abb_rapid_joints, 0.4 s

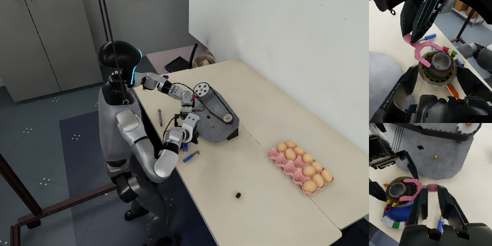R joints -25 -63 21 -41 82 43 -35, 278 -94 78, 71 39 -58, 51 -86 4, 16. L joints -76 35 -79 28 -45 -9 -62, 254 -27 43, -35 -75 -56, -91 42 1, 72. Camera -68 -805 863, 28 68 -67, 93 -38 0
T_ROB_R: MoveAbsJ [-25.3,-62.6,21.1,-41.5,81.9,42.9,-34.6], vmax, fine, tool0;
T_ROB_R: g_MoveTo 16.3;
T_ROB_L: MoveAbsJ [-75.9,35.3,-78.7,28.4,-44.5,-8.9,-62.0], vmax, fine, tool0;
T_ROB_L: g_MoveTo 71.8;

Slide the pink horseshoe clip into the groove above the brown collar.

T_ROB_R: MoveAbsJ [-24.9,-62.2,21.8,-40.8,81.1,42.8,-34.4], vmax, fine, tool0;
T_ROB_R: g_MoveTo 0.0;
T_ROB_L: g_MoveTo 31.7;
